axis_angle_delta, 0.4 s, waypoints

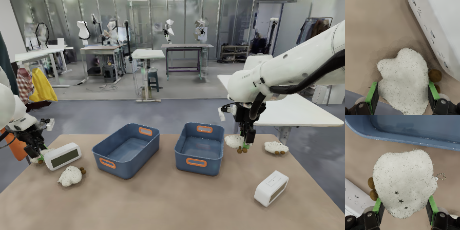R 567 -326 124, 0 0 -100, 99 -11 0, 59. L 617 557 22, 10 -24 -97, -92 -39 0, 70. Camera -89 -43 568, 90 1 -44, 1 -100 -1

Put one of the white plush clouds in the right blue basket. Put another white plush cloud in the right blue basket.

right position: 4.0 4.0 3.0; rotation: 0.05 -0.10 -0.99 14.1; gripper: 1.9
left position: 0.0 0.0 2.5; rotation: -0.84 -0.39 0.37 0.4; gripper: 3.0
